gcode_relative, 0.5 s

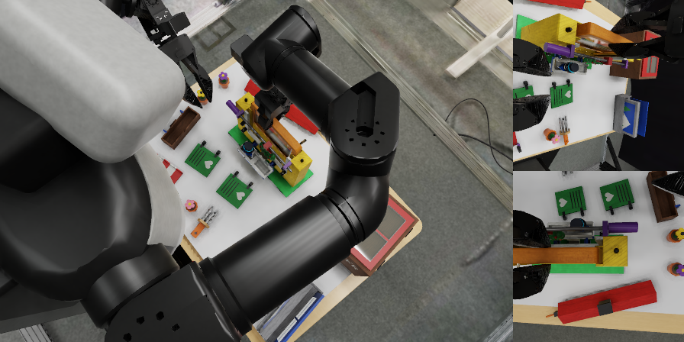R 374 22 227, -1 0 -100, 100 4 -1, 21. L 269 167 242, -5 -80 -60, -99 -5 15, 23. Camera 117 -236 1142, 15 19 -97, 78 -62 0

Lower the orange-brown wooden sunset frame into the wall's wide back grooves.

T1 G91 G1 X-0.6 Y0.2 Z-12.9 A0.0 B0.0 C0.0 S0.0
T2 G91 G1 X0.0 Y0.0 Z0.0 A0.0 B0.0 C0.0 S23.0
